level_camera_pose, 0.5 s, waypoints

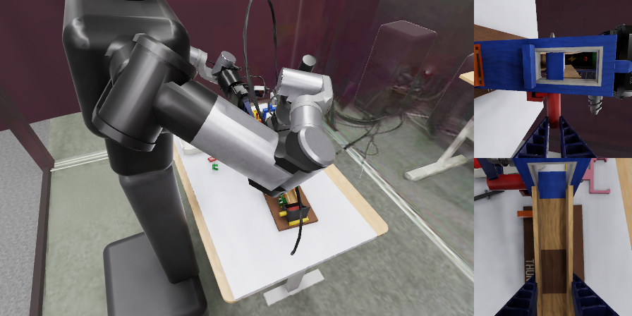R 140 628 694, -11 90 41, 97 0 26, 34. L 57 627 785, 47 25 -84, 8 -97 -25, 13. Camera 821, 0 72 69, 100 0 0
R535657423489590541597500526034 L514657446547525416508403475013

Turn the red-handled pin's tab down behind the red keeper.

R535657423489590541597500526024 L515657447549516414506401485000
